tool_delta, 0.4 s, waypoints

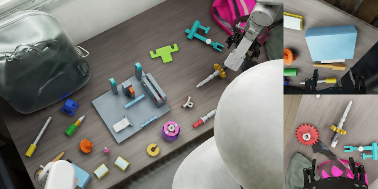R 322 1035 502, 0 100 0, -87 0 50, 71. L -261 1137 115, -22 97 14, -55 0 -83, 71. Camera 1220, 0 95 32, 100 0 0

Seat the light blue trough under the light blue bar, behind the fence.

R500500500 L501500517499500499500
